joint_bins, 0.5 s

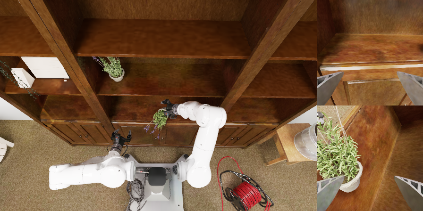R joints 48 -80 -84 -108 54 -19 -11, 517 -62 169, 46 51 -73, 64 38 67, 85. L joints 135 -6 -67 -127 -52 -31 40, 361 255 70, 92 -15 -36, -14 -99 6, 86. Camera -148 -3 1350, 50 -1 -86, 0 -100 1

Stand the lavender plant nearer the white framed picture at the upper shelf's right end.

110 105 122 140 121 159 126 254 128 128 128 128 128 128 128 254
